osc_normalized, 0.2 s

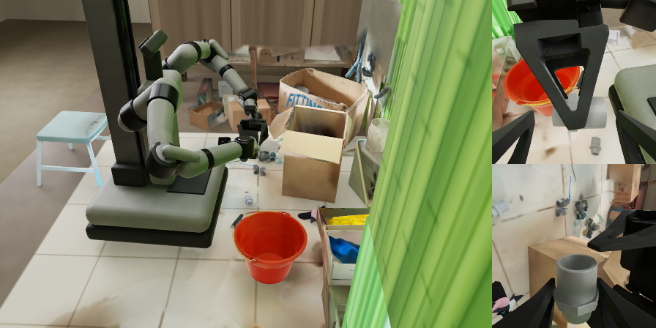R 322 4 350, -1 77 -64, 0 64 77, 35. L 322 25 361, -6 -94 -33, -99 10 -10, 71. Camera 448 -1290 1165, -9 82 -56, 99 11 0

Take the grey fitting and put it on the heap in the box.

[0.000, 0.000, 0.000, 0.000, 0.000, 0.000, 1.00, 0.000, -0.027, -0.012, 0.000, 0.000, 0.000, -0.60]
